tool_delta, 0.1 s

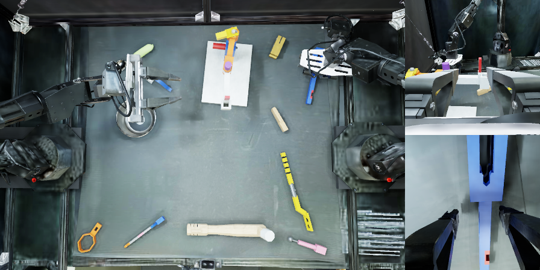R 316 835 253, -1 100 7, 98 2 -21, 40. L -74 621 156, 100 -3 0, 0 6 -100, 35. Camera 855, -2 100 8, 100 2 0

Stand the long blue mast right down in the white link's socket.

R499504502499499501501 L500500500500500500499
